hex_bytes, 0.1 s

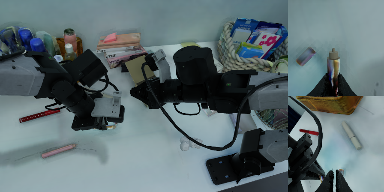R 34 441 322, -79 55 28, 57 47 67, 6. L -47 539 265, 46 89 -5, -6 -3 -100, 12. Camera 574, 11 81 57, 99 -13 0

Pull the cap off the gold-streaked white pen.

7F28137FF7C57AF7FBC137D581B81681B7737C8FFF
